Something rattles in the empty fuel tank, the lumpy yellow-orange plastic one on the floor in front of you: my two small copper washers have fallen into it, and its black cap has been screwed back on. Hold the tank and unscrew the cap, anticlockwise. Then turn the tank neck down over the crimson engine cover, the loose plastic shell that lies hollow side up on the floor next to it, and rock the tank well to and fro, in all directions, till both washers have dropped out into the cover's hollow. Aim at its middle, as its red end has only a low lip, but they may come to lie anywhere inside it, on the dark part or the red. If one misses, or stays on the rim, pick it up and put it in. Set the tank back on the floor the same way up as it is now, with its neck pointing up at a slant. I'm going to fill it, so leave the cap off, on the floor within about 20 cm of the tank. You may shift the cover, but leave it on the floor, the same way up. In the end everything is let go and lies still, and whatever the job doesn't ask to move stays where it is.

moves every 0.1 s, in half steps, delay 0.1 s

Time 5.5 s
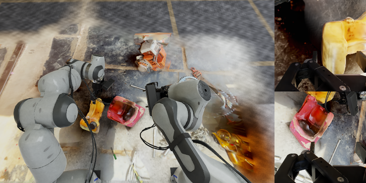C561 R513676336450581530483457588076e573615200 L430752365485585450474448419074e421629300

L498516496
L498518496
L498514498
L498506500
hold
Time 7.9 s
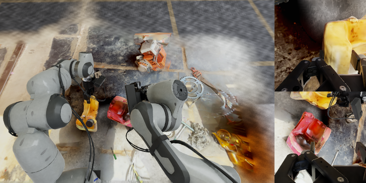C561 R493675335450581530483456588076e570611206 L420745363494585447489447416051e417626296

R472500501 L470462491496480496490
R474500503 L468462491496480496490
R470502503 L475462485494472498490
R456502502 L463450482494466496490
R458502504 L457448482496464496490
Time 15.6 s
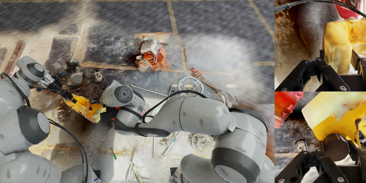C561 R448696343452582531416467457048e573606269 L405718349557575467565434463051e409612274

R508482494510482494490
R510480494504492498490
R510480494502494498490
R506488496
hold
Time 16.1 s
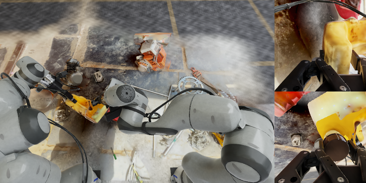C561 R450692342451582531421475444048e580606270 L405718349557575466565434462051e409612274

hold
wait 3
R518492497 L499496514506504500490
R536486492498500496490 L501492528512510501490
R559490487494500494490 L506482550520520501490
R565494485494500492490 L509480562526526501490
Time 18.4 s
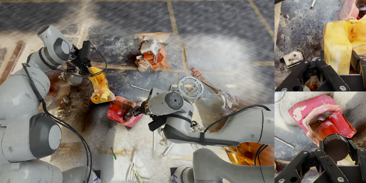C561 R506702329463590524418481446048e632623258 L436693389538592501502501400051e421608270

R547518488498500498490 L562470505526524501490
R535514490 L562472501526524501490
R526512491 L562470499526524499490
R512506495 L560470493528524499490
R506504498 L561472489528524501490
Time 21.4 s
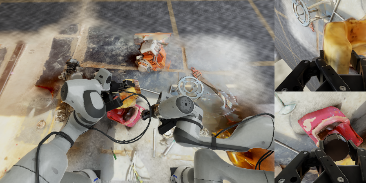C561 R516707326464591522418481446048e642634254 L495672352564564543429570502051e427606213

L500498492
hold
L500496502
hold
hold
hold
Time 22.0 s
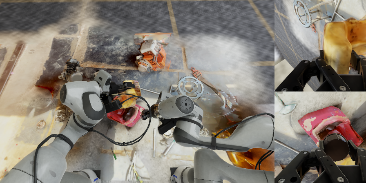C561 R516707326464591523418481446048e642633254 L495672350565563543429570505051e426606212

hold
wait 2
L496500494504504492490
L493500488509508482490
L485504479511512472490
L483506475513514469490
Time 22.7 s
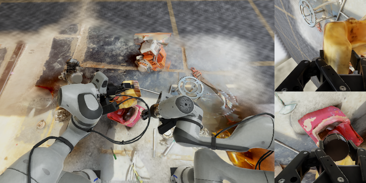C561 R516706326464591523418481446048e642633254 L494672349572555543436576510051e423607212

L479508477514514465490
L477514479514514465490
L459510478514514467490
L445506477511514468490
L437500479509514470490
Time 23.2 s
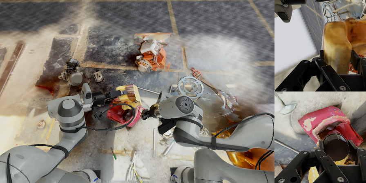C561 R516706326464591523418481446048e642633254 L487674343589525538464589526051e416607214

L439502479509514470490
L445504483509512474490
L449506484507512474490
L453504486507512476490
L450506490507512476490
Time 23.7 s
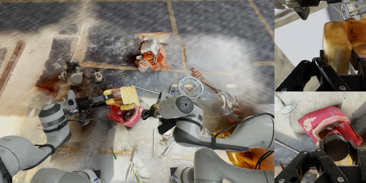C561 R516706326464591523418481446048e642633254 L472675339596499529490593536051e413605224

L450510496503512478490
L452510500503512476490
L452508504501510476490
L454508506499510476490
L463504518491508480490
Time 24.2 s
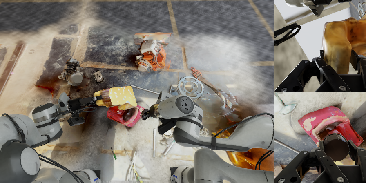C561 R516706326464591523418481446048e642633254 L459678339595478521513592538051e415603249

L471502529485506483490
L492500540478500493490
L508496540476498503490
L522494543475496511490
L526490543475498511490
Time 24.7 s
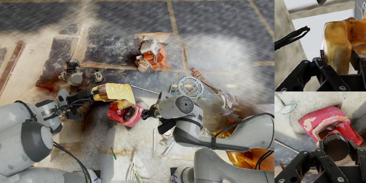C561 R516706326464591523418481446048e642633254 L455680348594477524518596521051e418605261

L530492535477498513490
L537492530481498517490
L543488522487498521490
L545486518489500522490
L549494516487500523490
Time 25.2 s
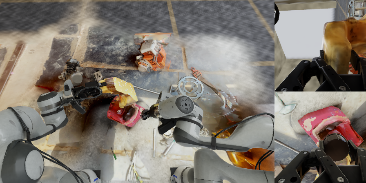C561 R516706326464591523418481446048e642633254 L465678357596497529502600505051e417603248

L551496520489500526490
L557496519489500530490
L559498521487500529490
L559496521487500531490
L557492519486500533490
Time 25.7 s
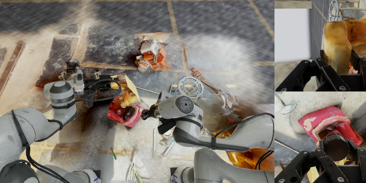C561 R516706326464591523418481446048e642633254 L479677363593524529476597495051e418602240

L541488516486500535490
L530486511486500535490
L522494507486500537490
L522496507486500537490
L522504507486498537490
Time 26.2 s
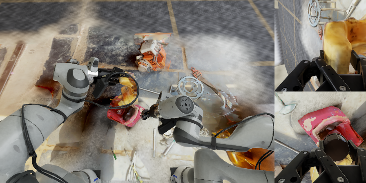C561 R516707326464591523418481446048e642633254 L489675366579556524446583484051e421602239

L516512509486500537490
L516514509491500530490
L516508509493500518490
L512508505495500512490
L510508502495500512490
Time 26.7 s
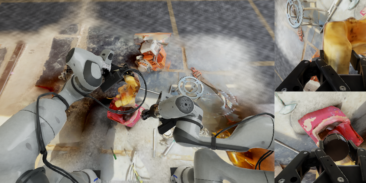C561 R516707326464591523418481446048e642633254 L494677368563575519428566478051e426602243

L512506503498500510490
L510506504498500510490
L510508504496498510490
L508504504496498508490
hold
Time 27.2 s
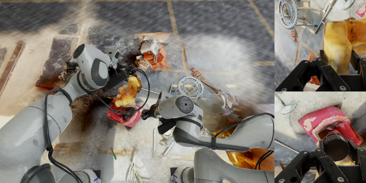C561 R516707326464591523418481446048e642633254 L498679369557581517423559476051e428602245

L496502500
L496502498
hold
hold
hold
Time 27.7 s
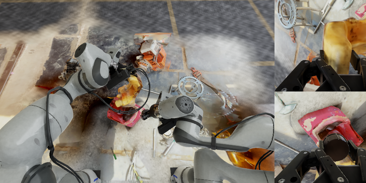C561 R516707326464591523418481446048e642633254 L498679369556581516422558476051e428602246

hold
R488504493498500498490 L482500499494494508490
R477510485 L464500498487488513490
R461518478498500494490 L446502498483482519490
R455520476498500494490 L442506495479480521490
R451520476496500494490 L438516495479480523490
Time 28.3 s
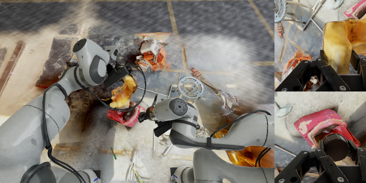C561 R510709323467592521418483446048e638629258 L489680369545588513420547462051e428602246

R451520476496500496490 L438518497479480521490
R455522478496500496490 L438526499481480521490
R455526478496500496490 L440528497481482521490
R453526480496500494490 L444532499481482519490
R451526482496502494490 L444534499481482517490
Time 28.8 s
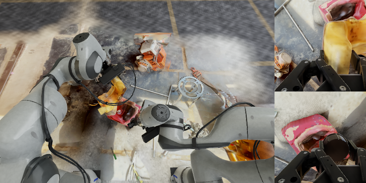C561 R498715316471594518417485446048e623620267 L472686367525597502423522440051e428603250

R451526482496502494490e431472531 L446538500483484517490
R455528484494500494490e431476529 L446538498483484519490
R455530486494500494490 L450540498483484517490
R453532488496500494490 L450542500483486517490
R453534486496500494490 L452546500483486515490
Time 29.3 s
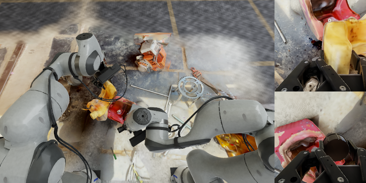C561 R486723311477596515416488447048e605612273 L457697366510599489432499427051e429604258

R455534488494502494490 L454546498483484517490
R456534492494500494490 L456548498483484517490
R454536492494500494490 L458548500485486515490
R456538494494500494490 L462552500485486515490
R456540496494500494490 L462554498485486515490
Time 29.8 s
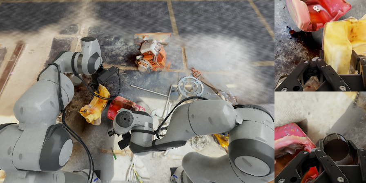C561 R475732308484598511415492448048e582608274 L445710365498597475445478419051e431608268

R458542498494500492490 L466554498483486515490
R460542500494500492490 L466554500483486515490
R462546502494500492490 L468556501483486515490
R466552504492500492490 L472558501485486515490
R468552509492500490490 L476560499485486515490
